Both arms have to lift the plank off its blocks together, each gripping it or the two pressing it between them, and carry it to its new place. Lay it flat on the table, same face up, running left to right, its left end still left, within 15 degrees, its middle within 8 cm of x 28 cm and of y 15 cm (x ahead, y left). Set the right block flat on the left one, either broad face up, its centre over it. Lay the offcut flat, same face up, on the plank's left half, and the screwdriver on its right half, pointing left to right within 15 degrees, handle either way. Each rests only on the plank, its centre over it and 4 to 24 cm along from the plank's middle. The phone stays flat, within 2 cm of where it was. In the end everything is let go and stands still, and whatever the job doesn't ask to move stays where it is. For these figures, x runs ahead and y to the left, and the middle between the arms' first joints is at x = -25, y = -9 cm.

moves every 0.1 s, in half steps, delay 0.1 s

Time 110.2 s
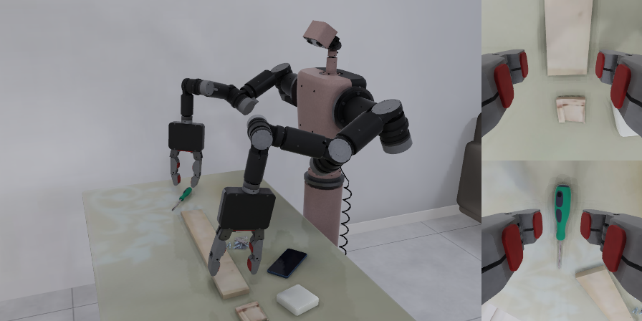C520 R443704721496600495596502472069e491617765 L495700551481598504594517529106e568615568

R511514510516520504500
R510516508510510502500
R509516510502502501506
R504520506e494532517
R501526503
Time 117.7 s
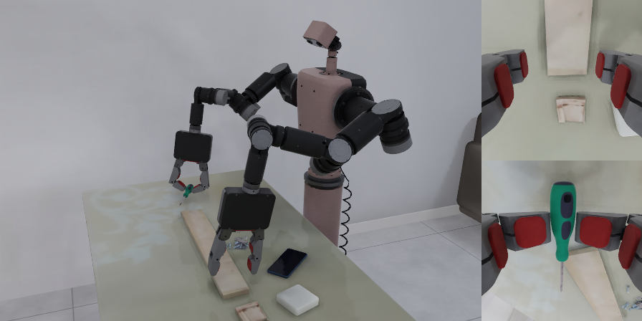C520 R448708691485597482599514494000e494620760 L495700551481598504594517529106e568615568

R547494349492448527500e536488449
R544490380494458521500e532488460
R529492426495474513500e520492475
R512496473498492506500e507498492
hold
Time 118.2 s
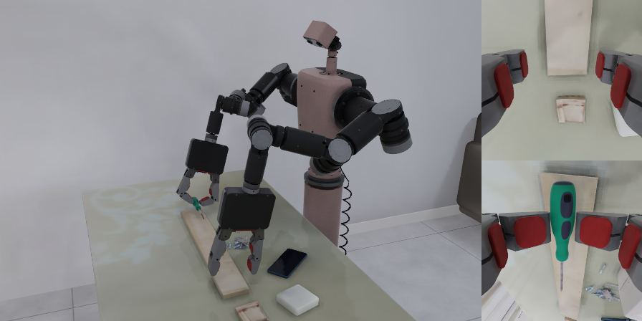C520 R456705665477593471592530523000e501617751 L495700551481598504594517529106e568615568

hold
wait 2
R500510500
R500518500
R500516500
R500512500
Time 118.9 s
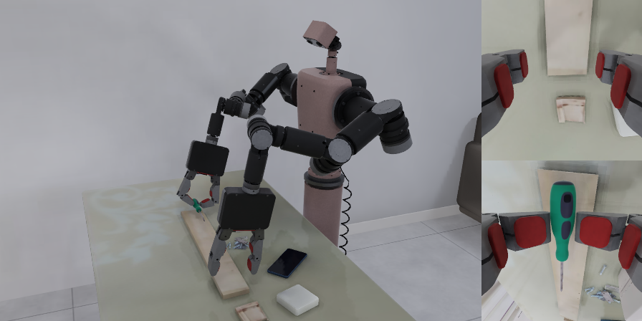C520 R457708665477593471592530523000e501618751 L495700551481598504594517529106e568615568

R500502500501500498540e514516492
R499494502501500498540e514514492
R508496496499500497520
R503494499
R500484500500500500508
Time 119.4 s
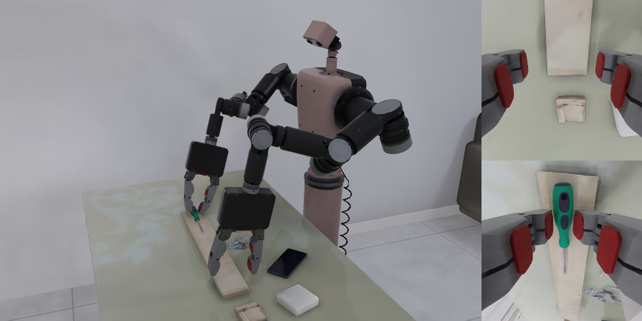C520 R456708665477593472593530523043e503620749 L495700551481598504594517529106e568615568

R498476499500500500505
R498472499499500502518
R500470500499500502521
R500472500500500500533
R498472499500500500528
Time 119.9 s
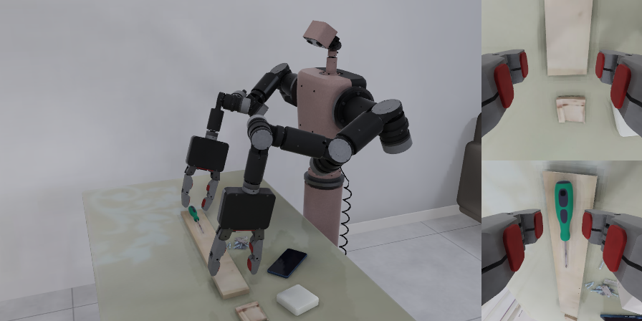C520 R457701665477593472593530523081e503617749 L495700551481598504594517529106e568615568

R499470497500498500526
R500470500500498500516
R500482500500500500506
R500496500
hold
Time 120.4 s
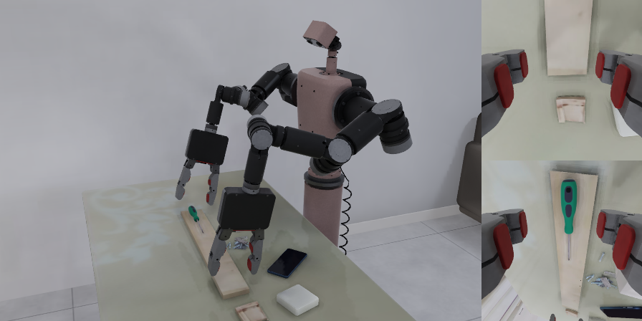C520 R457696665477593472592530524106e503613749 L495700551481598504594517529106e568615568

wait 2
L499500497502498501500e503502499
L498500493502490501500e503504499
L496500488501480503500e503508497
L494502481503472503500e505510498
L497504473506466502500e502508501
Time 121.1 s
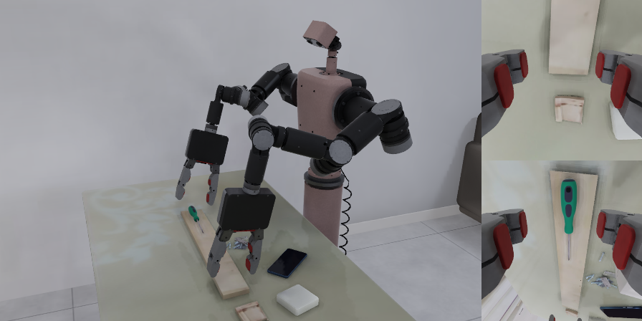C520 R457696665477593472592530524106e503613749 L494700549479598503589518541106e568616568

L496504471506458502500e502510501
L495506468507452505500e505516498
L499508463509448505500e507518498
L502508460509446505500e506516500
L501508458509444505500e504514500
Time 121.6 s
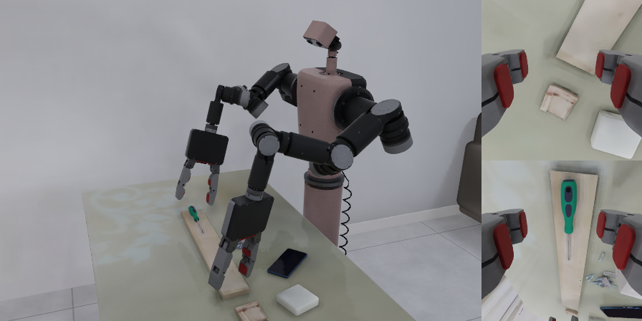C520 R457696665477593472592530524106e503613749 L494701539475597499560516578106e569619568

L505510457511442506500e504514500
L510512457511440506500e506514500
L510514457511442504500e504512501
L513514458511444504500e504508501
L514512461511446506500e506516502
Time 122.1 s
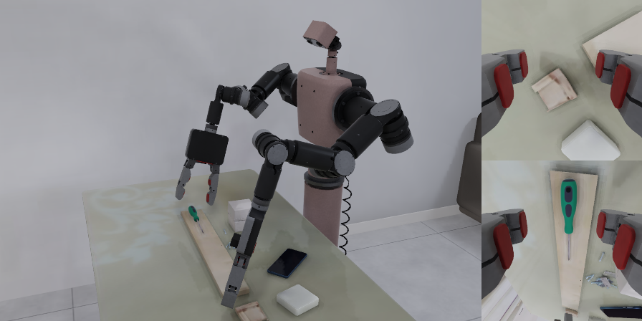C520 R457696665477593472592530524106e503613749 L496704527472596493508509599106e571623568

L516514463509452505500e506516502
L516512468509456505500e504512501
L514512473507462505500e504510501
L512510479506470502500e502506501
L510508484504478501500e500500500
